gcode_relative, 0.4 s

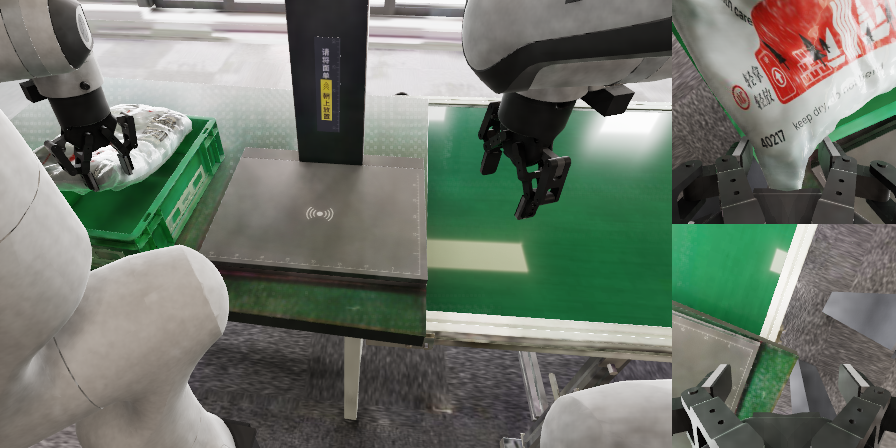R 331 -139 284, 0 0 -100, -91 -42 0, 85. L 360 495 202, -10 -1 -99, 87 -48 -8, 52. Camera -134 1 671, 68 13 -72, 18 -98 -1

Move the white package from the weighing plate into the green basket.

T1 G91 G1 X0.0 Y0.0 Z0.0 A0.0 B0.0 C0.0 S84.7
T2 G91 G1 X-0.5 Y-0.9 Z-55.1 A0.0 B0.0 C0.0 S14.3
